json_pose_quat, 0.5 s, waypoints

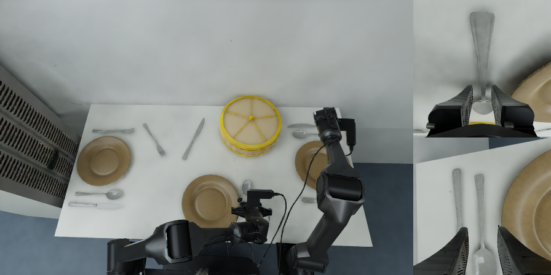R 459 -456 123, 25 -43 -87, -95 5 -30, 25. L 189 -144 20, 50 -2 -86, 2 100 -1, 26. Camera 12 -1 990, 43 2 -90, 1 -100 -2
{"right": {"position": [0.459, -0.456, 0.123], "rotation": [0.052, 0.642, -0.723, 0.252], "gripper": 0.025}, "left": {"position": [0.189, -0.144, 0.020], "rotation": [0.260, 0.011, 0.965, -0.007], "gripper": 0.026}}

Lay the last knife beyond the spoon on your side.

{"left": {"position": [0.221, -0.125, 0.070], "rotation": [0.240, 0.031, 0.970, 0.002]}}
